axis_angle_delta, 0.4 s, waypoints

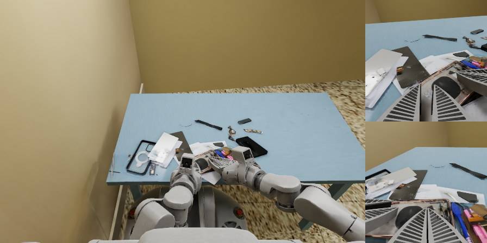R 492 -95 21, 68 54 -49, 54 -83 -15, 0. L 467 -15 24, 80 -14 -58, -19 -98 -1, 20. Camera -58 16 795, 70 0 -71, 0 -100 0

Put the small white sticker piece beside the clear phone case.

right position: 0.0 0.0 0.0; rotation: 0.52 0.01 0.85 0.1
left position: 0.0 0.0 -0.3; rotation: 0.98 0.14 0.14 0.2; gripper: 2.0
